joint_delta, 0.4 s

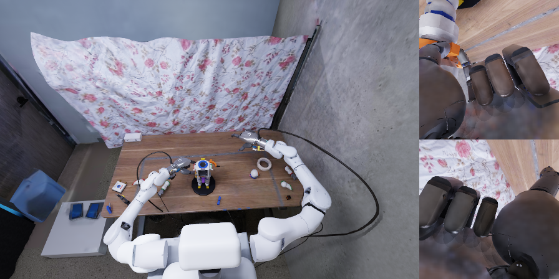R joints 8 -75 -65 -87 -23 36 -1, 657 -230 329, 41 30 -86, -77 -39 -50, 90, tips -57 -105 237, -61 -211 242, -20 -140 138, -1 -142 133, 16 -149 128. L joints 41 51 27 -106 16 -10 -22, 539 64 185, -6 -49 -87, 99 -16 3, 11, tips -79 152 210, -80 176 215, -43 152 124, -25 150 119, -8 162 111. Camera -118 13 1284, 65 -4 -76, -6 -100 1

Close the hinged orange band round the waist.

R500500500500500500500502t500500500i500501500 L500497502498500501500489t500499500i500500500m500500500
